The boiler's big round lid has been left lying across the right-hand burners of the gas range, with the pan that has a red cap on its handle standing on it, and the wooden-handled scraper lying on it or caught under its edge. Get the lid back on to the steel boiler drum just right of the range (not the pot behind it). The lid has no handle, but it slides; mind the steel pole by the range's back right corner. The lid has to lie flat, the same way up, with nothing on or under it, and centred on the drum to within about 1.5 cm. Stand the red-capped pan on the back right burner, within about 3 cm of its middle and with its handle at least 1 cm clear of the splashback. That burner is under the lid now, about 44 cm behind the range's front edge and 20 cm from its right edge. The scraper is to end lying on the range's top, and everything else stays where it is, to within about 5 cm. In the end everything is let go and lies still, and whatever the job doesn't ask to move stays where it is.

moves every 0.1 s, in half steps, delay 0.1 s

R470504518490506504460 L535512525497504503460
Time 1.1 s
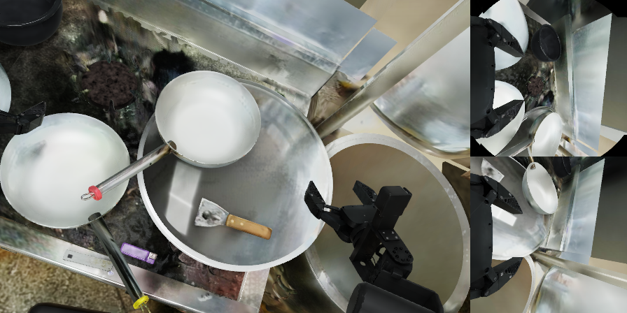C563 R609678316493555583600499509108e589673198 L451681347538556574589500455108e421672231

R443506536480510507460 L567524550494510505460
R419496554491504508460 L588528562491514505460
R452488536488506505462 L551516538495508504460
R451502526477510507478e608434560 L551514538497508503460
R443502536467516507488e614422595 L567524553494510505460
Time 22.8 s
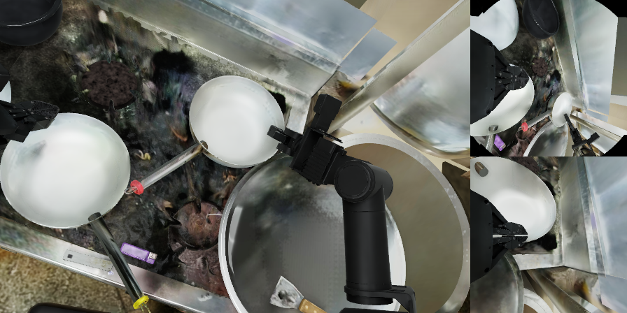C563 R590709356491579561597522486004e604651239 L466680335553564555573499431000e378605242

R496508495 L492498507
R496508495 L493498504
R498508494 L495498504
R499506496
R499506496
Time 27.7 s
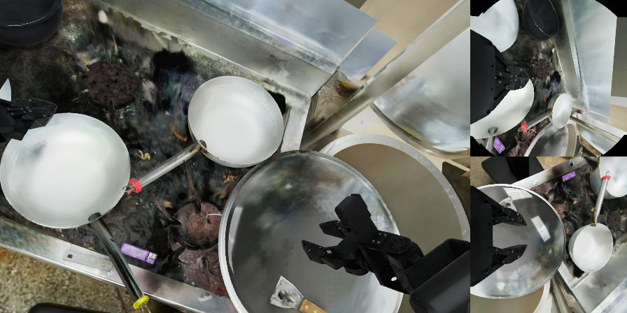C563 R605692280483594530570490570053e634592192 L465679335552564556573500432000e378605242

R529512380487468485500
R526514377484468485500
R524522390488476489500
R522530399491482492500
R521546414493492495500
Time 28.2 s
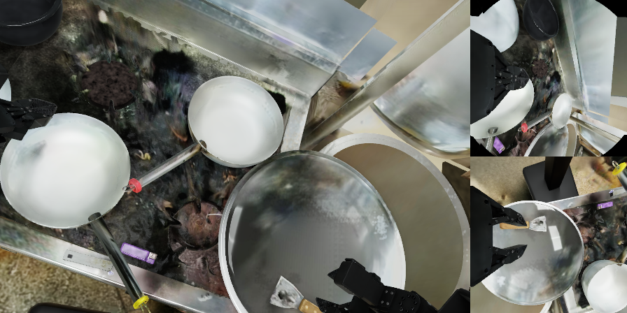C563 R612696255488597519548489587053e627570185 L465679335552564556573500432000e378605242

R515556426
R508538454
R504516478
hold
hold
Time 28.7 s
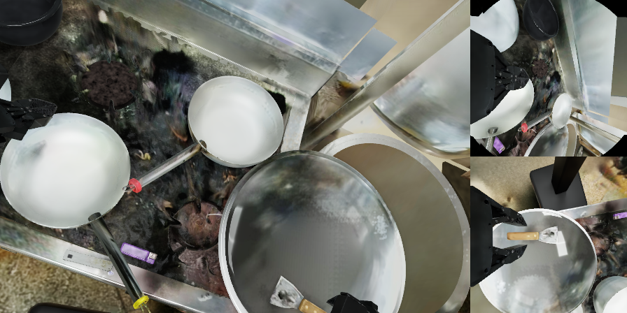C563 R613702245489598517548490587053e627570185 L465679335552564556573500432000e378605242

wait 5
R500530497
R499558496500496500500
R496560493
R496546498
R497534503
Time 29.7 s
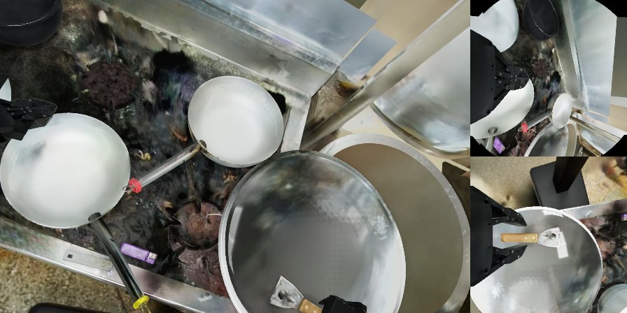C563 R613714245488598517546490588053e631577187 L465679335552564556573500432000e378605242

R495532504
R500518503
R500506503
R503498503
hold
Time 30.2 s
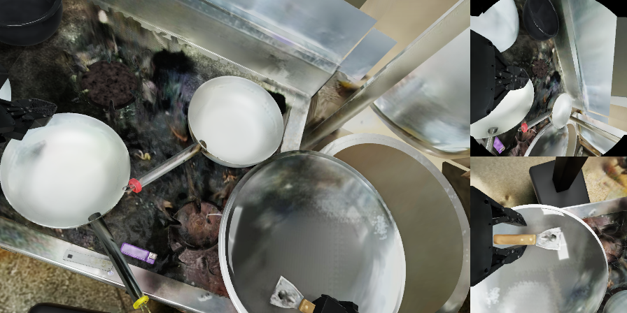C563 R612717246488598517546490588053e632582188 L465679335552564556573500432000e378605242

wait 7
R500500500500500500460
R500500500500500500460
R499500498500500500460
R498502494501500502473
R499500496501500502473
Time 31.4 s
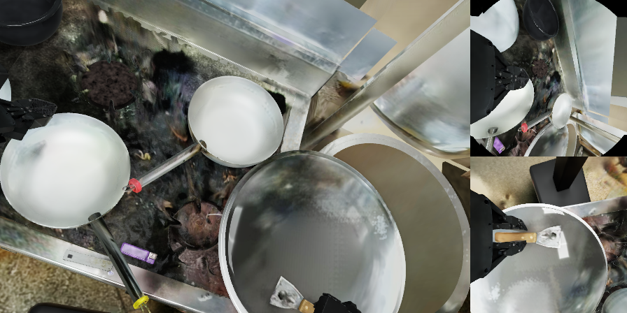C563 R613716246489598518546489588028e632580188 L465679335552564556573500432000e378605242

R499500496498500501473
R497482503
R492462507
R468444527
R446434541
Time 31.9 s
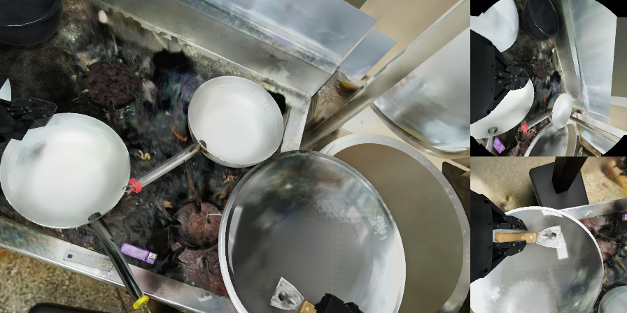C563 R608708247488598516547492588028e632581188 L465679335552564556573500432000e378605242

R425446557503508500490
R423466561503518500490
R407486567501524504490
R402498574501530504490
R396502579501530504490
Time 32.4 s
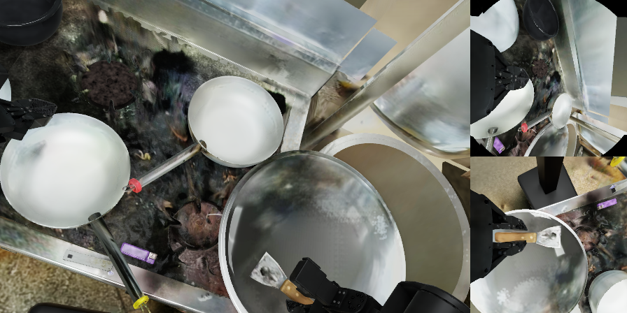C563 R589705259493599514566494575028e633602197 L465679335552564556573500432000e378605242

R400502583501532504490
R400502583501534507490
R398506580498540504490e452576626
R386510580494542502490e448552629
R389512583493546501490e442540626
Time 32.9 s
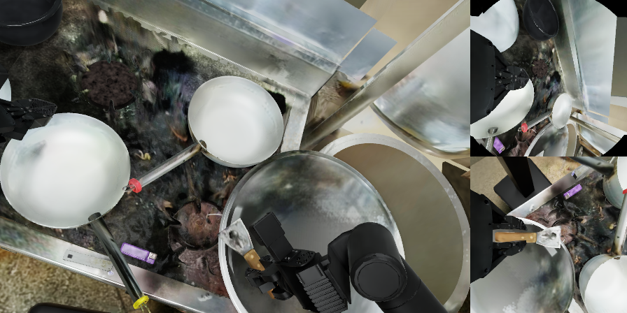C563 R569706273493598517583497556028e628631217 L465679335552564556573500432000e378605242

R398514575492542499490e439532610
R409514563493536501490
R418516558496534501490
R421522552496534501490
R433534539496520501490e455504555
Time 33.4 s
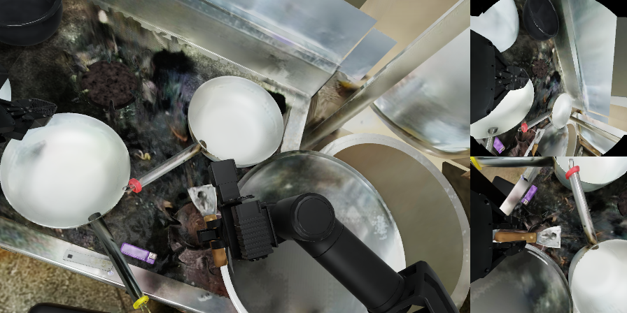C563 R544710291497599512598500522028e613639239 L465679335552564556573500432000e378605242

R447544530498506501490e464492550
R469550529
R471554522
R482544510
R494534500
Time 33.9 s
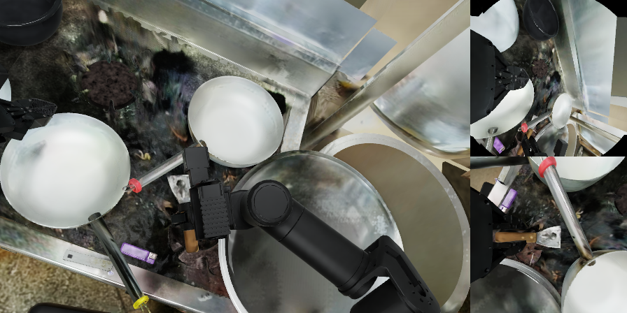C563 R537721296497599513598500521028e605641247 L465679335552564556573500432000e378605242

R500518500e498492507
R500508497e501488507
hold
hold
hold
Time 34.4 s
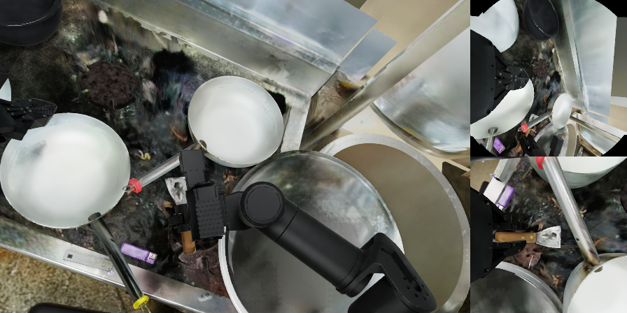C563 R537723296497599512598500521028e605641247 L465679335552564556573500432000e378605242

hold
R500500500500500500519
R500500500500500500519
R500500500500500500516
R500500500500500500507
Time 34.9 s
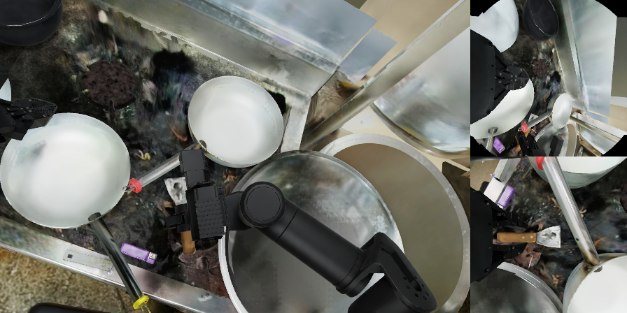C563 R537723296497599513598500520044e605641247 L465679335552564556573500432000e378605242

hold
hold
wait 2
R502474496
R501448492
R505446485508494501500
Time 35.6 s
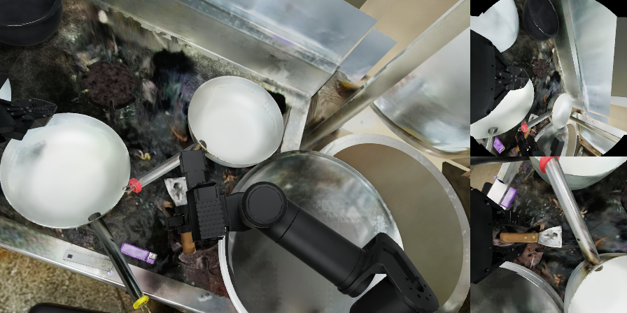C563 R537718294498599511598500521045e607639246 L465679335552564556573500432000e378605242

R512458477517490501500
R520476459521484500500e556478455
R522486449525480502500e560478441
R525490444525478502500
R524490439525480502500
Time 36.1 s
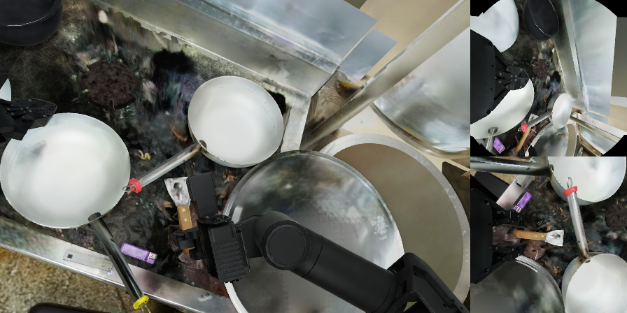C563 R542711285492594534593495536045e620634233 L465679335552564556573500432000e378605242

R522492439525480502500
R522494436524480500500
R522498436521482500500
R520502435518484503500
R523518432508492501500
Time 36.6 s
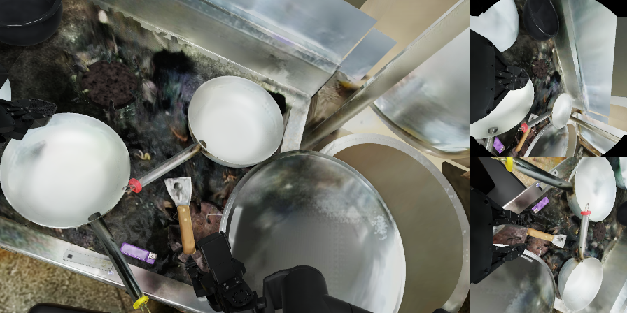C563 R547709273484584551587487548045e629629216 L465679335552564556573500432000e378605242

R527530427
R513522454
R506510479
hold
hold
